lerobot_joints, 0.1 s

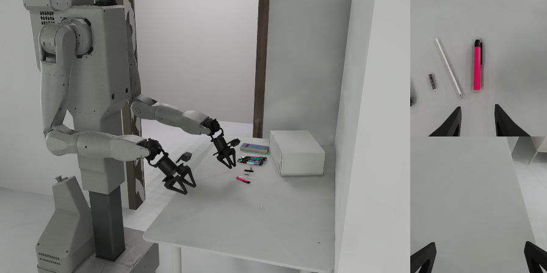R joints 6 -8 -1 98 -1 -41 0, 597 -289 149, 79 -8 -61, 0 -99 12, 89. L joints 7 10 -13 -80 1 46 13, 638 155 64, 58 -21 -79, -34 -94 0, 33. Torso joints -170. Base. Camera 1140 -1572 869, -33 88 -34, 94 35 0
{"right_j1.pos": 5.8, "right_j2.pos": -7.8, "right_j3.pos": -0.9, "right_j4.pos": 98.5, "right_j5.pos": -0.7, "right_j6.pos": -40.8, "right_j7.pos": 0.0, "right_grip.pos": 99, "left_j1.pos": 7.3, "left_j2.pos": 10.4, "left_j3.pos": -13.4, "left_j4.pos": -80.0, "left_j5.pos": 1.2, "left_j6.pos": 46.2, "left_j7.pos": 13.1, "left_grip.pos": 37, "t1.pos": -170.0, "forward.pos": 0.0, "left.pos": 0.0, "turn_left.pos": 0.0}

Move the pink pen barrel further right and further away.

{"right_j1.pos": 5.8, "right_j2.pos": -7.8, "right_j3.pos": -0.9, "right_j4.pos": 98.5, "right_j5.pos": -0.7, "right_j6.pos": -40.8, "right_j7.pos": 0.0, "right_grip.pos": 99, "left_j1.pos": 7.8, "left_j2.pos": 10.5, "left_j3.pos": -14.0, "left_j4.pos": -79.1, "left_j5.pos": 1.2, "left_j6.pos": 46.2, "left_j7.pos": 13.4, "left_grip.pos": 38, "t1.pos": -170.0, "forward.pos": -0.1, "left.pos": 0.1, "turn_left.pos": 0.0}
